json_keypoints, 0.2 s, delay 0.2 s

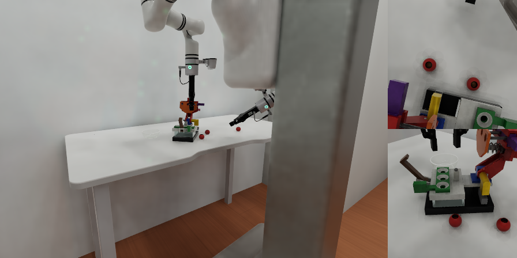R 204 -115 69, 61 54 -58, 67 -75 0, 0. L 300 48 152, 0 1 -100, -84 55 0, 32. Camera -428 576 273, 78 -58 -24, -60 -80 0
{"right": {"points": [131.2, -180.0, 138.1, 197.6, -107.2, 68.9, 210.9, -122.1, 68.8]}, "left": {"points": [299.6, 47.6, 272.3, 278.1, 62.6, 152.3, 322.0, 34.1, 152.3]}}

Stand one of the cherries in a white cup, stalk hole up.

{"right": {"points": [131.9, -180.1, 139.0, 198.7, -107.3, 70.2, 212.0, -122.3, 70.1]}, "left": {"points": [290.3, 35.1, 255.4, 268.2, 48.4, 135.3, 312.7, 22.0, 135.4]}}
